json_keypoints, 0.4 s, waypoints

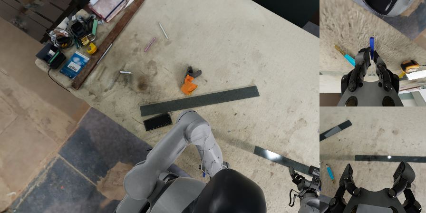R 458 -347 241, 77 21 -61, 25 -97 -1, 121. L 227 8 29, -1 4 -100, -46 89 4, 5. Camera 64 201 1413, 22 15 -96, 57 -82 0
{"right": {"points": [365.3, -372.1, 313.7, 439.7, -279.4, 241.5, 475.4, -415.4, 240.5]}, "left": {"points": [229.1, 3.5, 149.4, 221.6, 18.9, 29.9, 233.1, -3.3, 29.0]}}

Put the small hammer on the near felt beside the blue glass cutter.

{"left": {"points": [228.0, 2.9, 137.9, 221.8, 15.6, 18.4, 230.8, -2.2, 17.7]}}
